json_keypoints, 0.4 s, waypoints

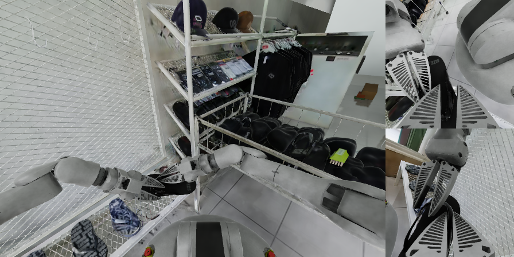R 349 196 279, 8 88 -46, 73 26 63, 10. L 291 200 259, 34 -59 -74, -81 23 -55, 35. Base. Camera -127 24 814, 86 5 -51, 4 -100 -4
{"right": {"points": [339.2, 89.7, 335.3, 337.7, 191.6, 270.2, 359.5, 199.5, 288.8]}, "left": {"points": [250.1, 269.9, 347.4, 268.2, 205.9, 243.7, 312.8, 193.4, 274.0]}, "base": [0.0, 0.0, 0.000]}

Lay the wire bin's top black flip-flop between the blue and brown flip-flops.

{"right": {"points": [331.4, 87.9, 346.3, 333.7, 190.8, 283.8, 348.3, 196.1, 296.3]}, "left": {"points": [250.4, 269.8, 347.6, 268.1, 206.0, 243.6, 313.4, 193.2, 274.4]}, "base": [0.1, 0.0, 0.000]}
